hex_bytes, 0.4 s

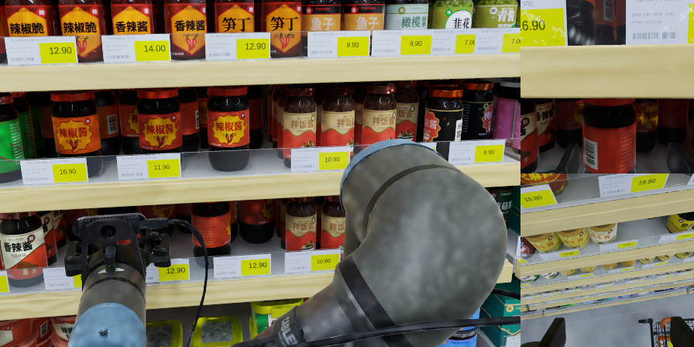R 996 359 733, 0 87 49, 100 2 -2, 88. L -217 322 761, -18 -2 98, 98 0 18, 76. Camera 236, 0 29 96, 100 1 0

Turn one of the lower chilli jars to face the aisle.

8008008008008008000007F876A8F05C97FF7E7217
